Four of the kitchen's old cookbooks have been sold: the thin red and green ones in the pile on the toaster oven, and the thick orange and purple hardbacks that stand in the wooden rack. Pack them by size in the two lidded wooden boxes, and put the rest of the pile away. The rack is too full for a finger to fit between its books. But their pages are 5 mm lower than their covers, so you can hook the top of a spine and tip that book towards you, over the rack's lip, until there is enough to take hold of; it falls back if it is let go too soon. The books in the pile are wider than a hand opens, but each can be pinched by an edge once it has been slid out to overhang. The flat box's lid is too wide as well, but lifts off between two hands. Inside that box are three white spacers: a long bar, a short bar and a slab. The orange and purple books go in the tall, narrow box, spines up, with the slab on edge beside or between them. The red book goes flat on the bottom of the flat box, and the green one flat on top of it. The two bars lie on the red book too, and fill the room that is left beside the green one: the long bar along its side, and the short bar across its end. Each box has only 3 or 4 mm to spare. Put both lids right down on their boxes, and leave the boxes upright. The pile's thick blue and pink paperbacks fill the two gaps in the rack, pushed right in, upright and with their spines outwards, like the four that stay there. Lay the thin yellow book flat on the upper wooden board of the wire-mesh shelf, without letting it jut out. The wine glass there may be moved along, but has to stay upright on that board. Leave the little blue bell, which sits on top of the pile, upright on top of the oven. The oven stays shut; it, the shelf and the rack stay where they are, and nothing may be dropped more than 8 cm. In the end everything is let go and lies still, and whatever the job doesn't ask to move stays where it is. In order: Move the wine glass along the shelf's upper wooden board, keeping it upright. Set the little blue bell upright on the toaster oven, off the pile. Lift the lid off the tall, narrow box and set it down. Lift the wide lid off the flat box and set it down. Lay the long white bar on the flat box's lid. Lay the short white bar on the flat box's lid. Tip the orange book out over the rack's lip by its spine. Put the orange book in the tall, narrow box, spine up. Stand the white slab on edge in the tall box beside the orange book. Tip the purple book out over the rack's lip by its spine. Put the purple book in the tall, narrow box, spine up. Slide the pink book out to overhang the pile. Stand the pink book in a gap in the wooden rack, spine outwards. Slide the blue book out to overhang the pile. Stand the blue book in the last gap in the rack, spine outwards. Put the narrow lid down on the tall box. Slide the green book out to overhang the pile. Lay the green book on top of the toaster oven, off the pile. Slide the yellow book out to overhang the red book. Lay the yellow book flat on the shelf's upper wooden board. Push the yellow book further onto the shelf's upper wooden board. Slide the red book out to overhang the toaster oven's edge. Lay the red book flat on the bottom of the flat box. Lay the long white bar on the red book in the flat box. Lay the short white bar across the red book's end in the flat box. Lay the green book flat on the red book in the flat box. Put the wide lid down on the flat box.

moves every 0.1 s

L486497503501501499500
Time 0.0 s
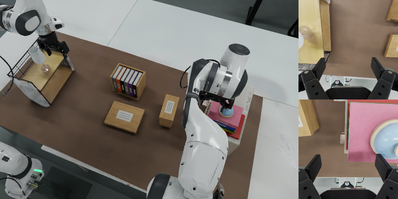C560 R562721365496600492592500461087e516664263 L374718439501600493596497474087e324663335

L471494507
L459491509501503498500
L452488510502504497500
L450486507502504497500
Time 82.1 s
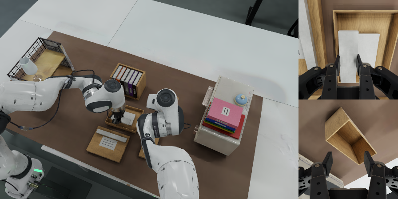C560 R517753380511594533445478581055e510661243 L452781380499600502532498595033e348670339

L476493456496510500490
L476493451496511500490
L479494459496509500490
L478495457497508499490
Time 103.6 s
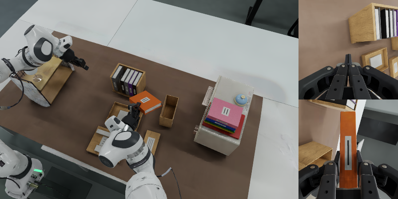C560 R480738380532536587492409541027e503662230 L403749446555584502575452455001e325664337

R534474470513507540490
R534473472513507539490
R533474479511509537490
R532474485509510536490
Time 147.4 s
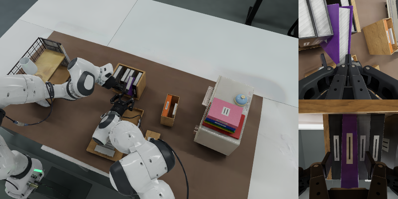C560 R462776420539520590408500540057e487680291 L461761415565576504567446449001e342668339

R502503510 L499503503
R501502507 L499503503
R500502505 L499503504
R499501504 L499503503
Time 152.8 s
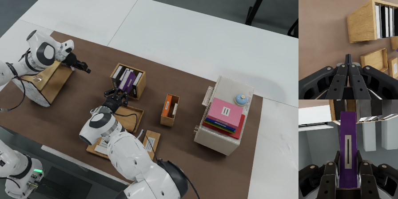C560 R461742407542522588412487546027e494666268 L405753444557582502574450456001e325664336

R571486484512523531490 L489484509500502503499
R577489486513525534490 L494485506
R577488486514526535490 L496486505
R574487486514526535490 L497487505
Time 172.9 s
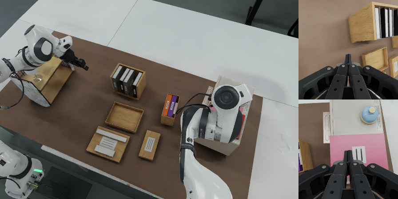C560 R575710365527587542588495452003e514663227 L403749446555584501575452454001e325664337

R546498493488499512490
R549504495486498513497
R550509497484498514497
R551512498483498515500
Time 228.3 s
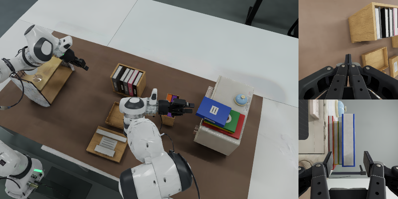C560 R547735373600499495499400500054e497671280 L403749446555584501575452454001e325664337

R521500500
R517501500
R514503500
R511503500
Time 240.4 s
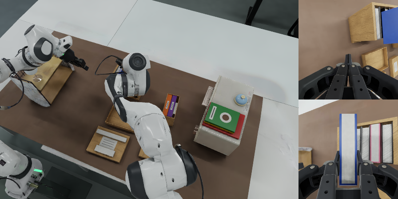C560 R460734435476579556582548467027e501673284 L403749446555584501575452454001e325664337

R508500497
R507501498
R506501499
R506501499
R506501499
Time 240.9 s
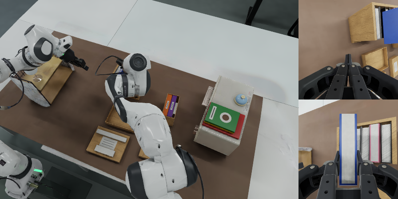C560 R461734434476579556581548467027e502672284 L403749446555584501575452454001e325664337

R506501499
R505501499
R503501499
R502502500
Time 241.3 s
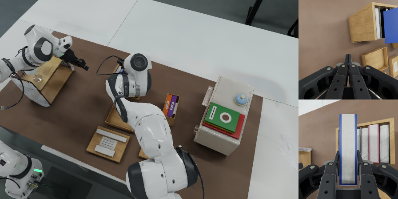C560 R462734434476579556581548467027e502672283 L403749446555584501575452454001e325664337

R501502500
R501502500
R501502500
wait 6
R498500501497500494490
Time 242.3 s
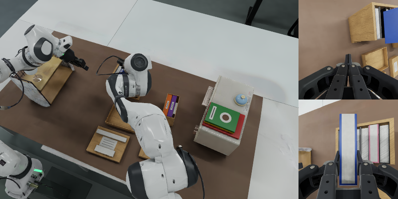C560 R462734434476579556582547467027e502672284 L403749446555584501575452454001e325664337

R494498503496500490490
R491497504494501486490
R488497508493502486490
R487498512493503486490
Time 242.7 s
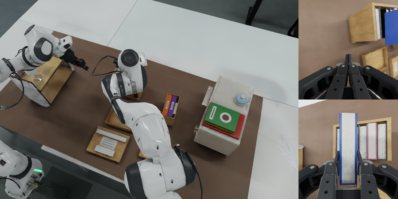C560 R459732432485584552587536467027e500673285 L403749446555584501575452454001e325664337

R488500515494503486490
R488502517494503486490
R488503517494503486490
R488505517495503486490
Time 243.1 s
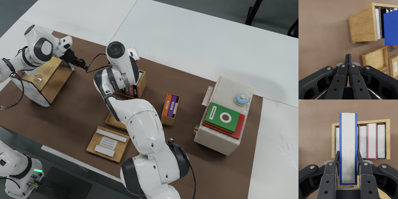C560 R456731434496588547591523466027e496677290 L403749446555584501575452454001e325664337

R487508516495503486490
R491508515497503490490
R492509514497504491490
R493509514498504491490
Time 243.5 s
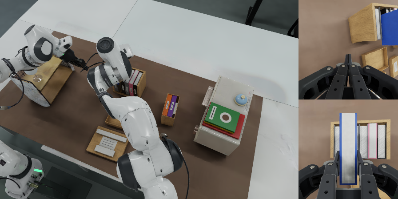C560 R453733435503590543593513465027e492682295 L403749446555584501575452454001e325664337

R493507513499504491490
R493507512499504491490
R493508512499504491490
R493508512499504491490
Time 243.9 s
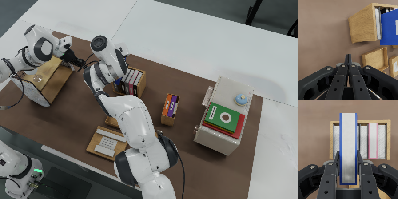C560 R452734436508591541593508465027e490685298 L403749446555584501575452454001e325664337

R494507511500504493490
R496505510501504494490
R497503509501503496490
R498500508502503496490
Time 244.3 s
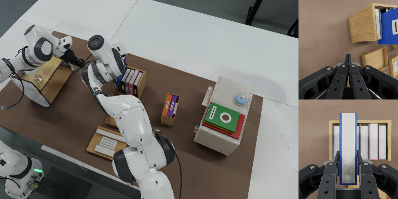C560 R451736437511591539593504465027e487689301 L403749446555584501575452454001e325664337

R498499507502503497490
R498499506502503497490
R498498506502503497490
R499498506502503498490
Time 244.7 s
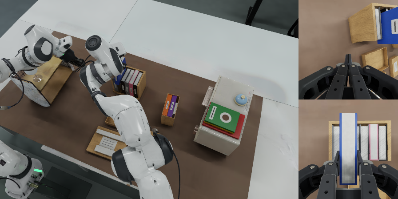C560 R450737438514591539593501463027e486691302 L403749446555584501575452454001e325664337

R500497505
R500497504
R500496502
R500496500
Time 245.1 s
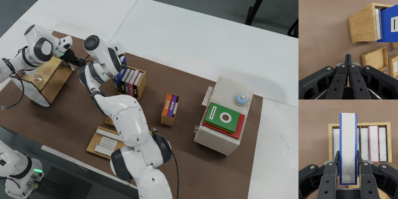C560 R450737439516590540592501462027e485692303 L403749446555584501575452454001e325664337

R500497499
R500497499
R500497499
R500497499
R500497499
R500497499
R500497499
R500497499
R499504500
R499512500501499500490
R499520500
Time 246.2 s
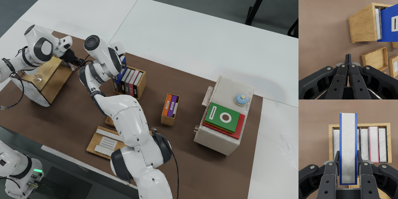C560 R451737439516590541592501462027e485692303 L403749446555584501575452454001e325664337

R499527500501499499490
R498533498
R497537496500499499490
R497538495
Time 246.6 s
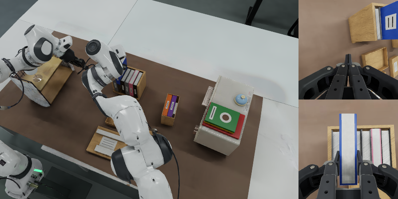C560 R451741441516589543592501462027e486692302 L403749446555584501575452454001e325664337

R496537494500499499490
R496529492
R496526491
R496524491
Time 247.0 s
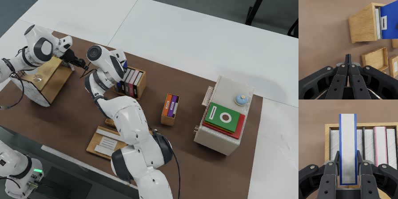C560 R451748442517588544593502462027e486691302 L403749446555584501575452454001e325664337

R496524491499499499490
R496522491
R497523491
R497525492
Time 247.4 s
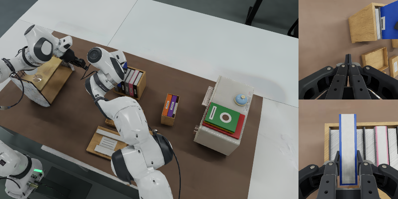C560 R451750442517587546593502462027e486691302 L403749446555584501575452454001e325664337

R497527492498499499490
R497530492497499498490
R497533492497499498490
R497531492497499498490
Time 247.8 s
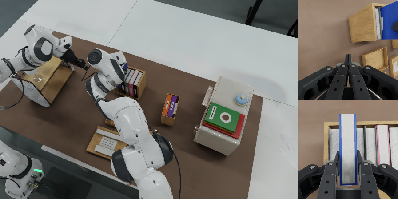C560 R451752442517587546593502463027e486690301 L403749446555584501575452454001e325664337

R497527492497500498490
R497523493497500499490
R498520493497500499490
R498519493497500499490
R498519493497500499490
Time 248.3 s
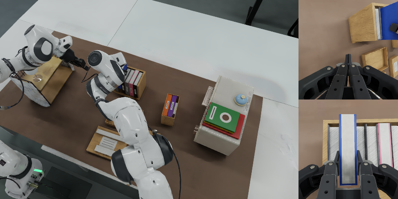C560 R451754441517587546593502463027e486690301 L403749446555584501575452454001e325664337

R498518493497500499490
R498515495
R500508498
hold
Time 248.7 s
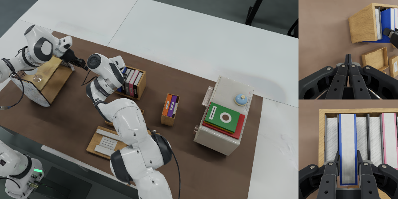C560 R450759439518588544593500463027e485691301 L403749446555584501575452454001e325664337

R502497502
R502496502
R502496502
R502496502
R501496502
R501496502
R501496502
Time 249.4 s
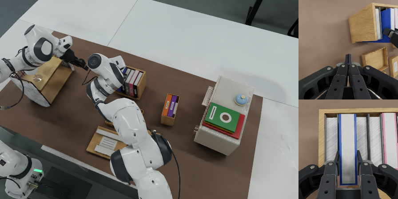C560 R450759439518588544593500462027e485691301 L403749446555584501575452454001e325664337

R501496502
R501497502
R501497501
hold
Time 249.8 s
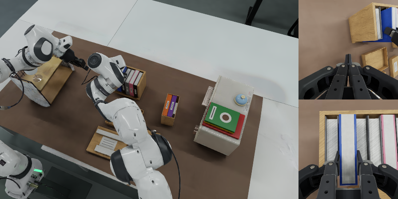C560 R450758440518588544593500462027e485691301 L403749446555584501575452454001e325664337

hold
hold
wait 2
R501502503
R501503506
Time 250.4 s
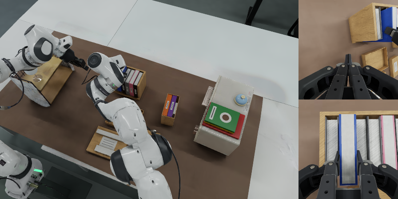C560 R450757440518588544593500463027e485691302 L403749446555584501575452454001e325664337

R502503508
R503504510
R504505512
R504506512
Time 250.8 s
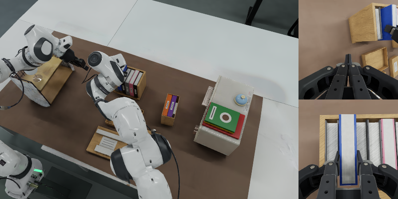C560 R451757441518588544593499463027e485692303 L403749446555584501575452454001e325664337

R503506510
R502505507
R501505505
R500505504
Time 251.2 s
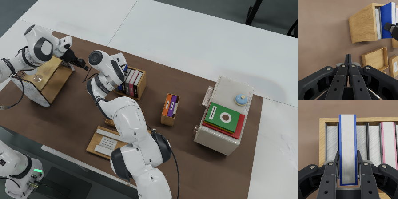C560 R451758443518588544593499463027e485694304 L403749446555584501575452454001e325664337

R500505504
R500505503
R500505503
R500504503
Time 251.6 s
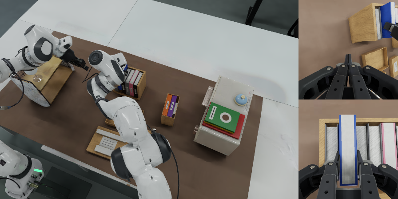C560 R451758443518588544593499463027e485694304 L403749446555584501575452454001e325664337

R500504502
R500503502
R500503502
R500503502
R500502502
R499502502
R499501502
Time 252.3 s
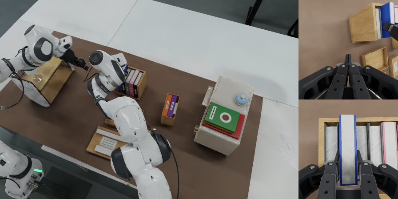C560 R452759444518588544593499463027e485695305 L403749446555584501575452454001e325664337

hold
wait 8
R499500501501499500514
R499500501501499500506
R499500501501499500506
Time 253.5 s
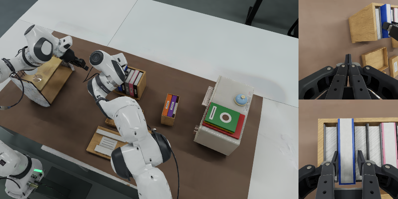C560 R453759444518588544593500462034e485695305 L403749446555584501575452454001e325664337

R498499501
R493498497
R489497495
R489497494
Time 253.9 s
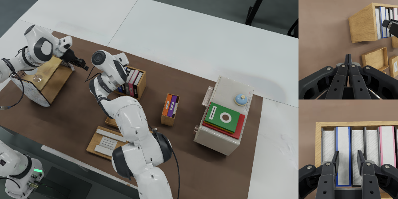C560 R453760445517588544593500463033e486695305 L403749446555584501575452454001e325664337

R492497495
R496497496
R501497497
R504497498
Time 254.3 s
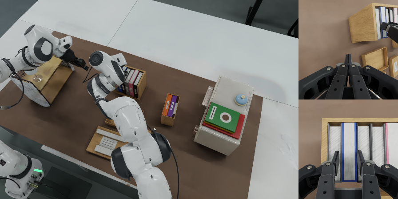C560 R450759444517588545593500464033e485695305 L403749446555584501575452454001e325664337

R505497498
R504498498500502500511
R504499498499502500511
R503500497499502500510
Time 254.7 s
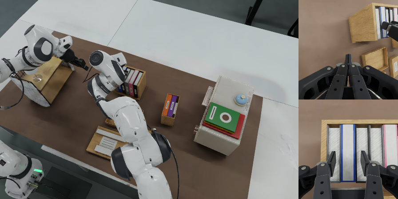C560 R451759444517588545593500464044e485695305 L403749446555584501575452454001e325664337

R502501497
R501501498
hold
hold
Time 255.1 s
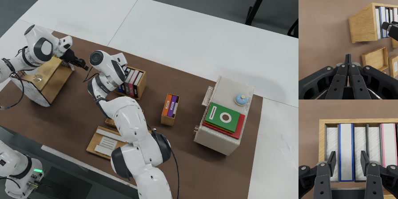C560 R452759444518588544593500463044e485695305 L403749446555584501575452454001e325664337

hold
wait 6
R502486493499499500500
R505472487498499500500
R511476473496498501512
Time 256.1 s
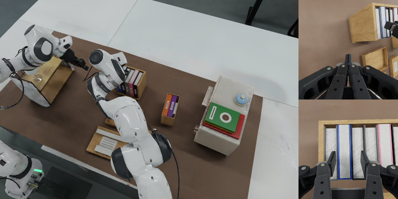C560 R453755443519588544592499462045e486693303 L403749446555584501575452454001e325664337

R516485462494497502512
R518499453492496503511
R521507448491496503509
R521510447491495504509
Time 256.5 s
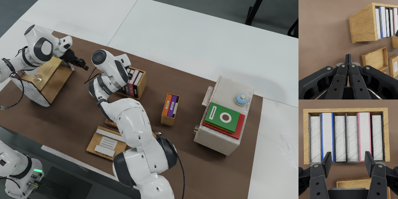C560 R459753432519591538592497462061e489684296 L403749446555584501575452454001e325664337

R519509448492495505508
R518509450493494505509
R518509450493494505509
R517509452494495505507
